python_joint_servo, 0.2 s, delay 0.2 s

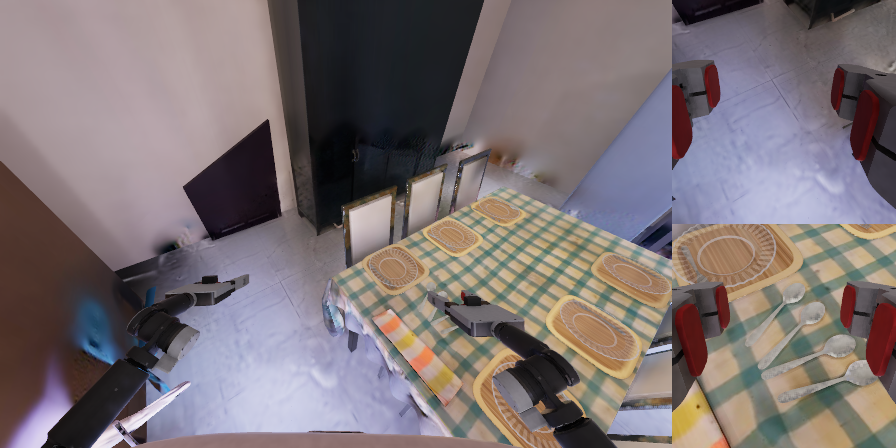R joints -108 91 -112 110 -27 -47 -155, 545 -404 143, 76 2 -65, 2 -100 -1, 106. L joints -88 -92 109 -92 22 48 -30, 611 424 133, 74 2 -68, 3 -100 0, 106. Torso joints 235. Base. Camera 77 1 892, 76 1 -66, 1 -100 0
right.servo_j([-1.882, 1.583, -1.955, 1.917, -0.471, -0.827, -2.700])
right.gripper.move(0.106)
left.servo_j([-1.539, -1.598, 1.900, -1.613, 0.391, 0.830, -0.525])
left.gripper.move(0.106)
torso.move(0.235)
base.move(0.000, 0.000, 0.000)

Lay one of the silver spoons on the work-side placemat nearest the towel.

base.move(0.018, -0.007, 0.028)
